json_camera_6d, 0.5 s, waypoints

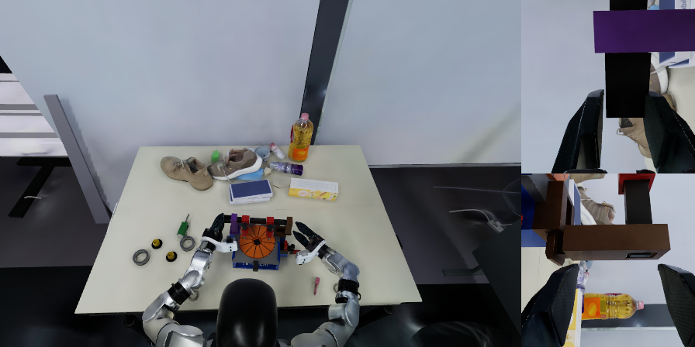R 130 197 956, -69 -54 48, 2 -68 -74, 57. L -135 161 951, 32 -70 63, -4 66 75, 26. Camera 987, 3 -66 -75
{"right": {"position": [0.130, 0.197, 0.956], "rotation": [-0.722, 0.497, -0.480, 0.023, -0.677, -0.736], "gripper": 0.057}, "left": {"position": [-0.135, 0.161, 0.951], "rotation": [0.947, 0.265, -0.182, -0.040, 0.659, 0.751], "gripper": 0.026}}

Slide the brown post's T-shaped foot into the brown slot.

{"right": {"position": [0.137, 0.195, 0.958], "rotation": [-0.740, 0.483, -0.469, 0.027, -0.675, -0.738], "gripper": 0.058}, "left": {"position": [-0.135, 0.161, 0.951], "rotation": [0.947, 0.267, -0.180, -0.042, 0.656, 0.754], "gripper": 0.000}}
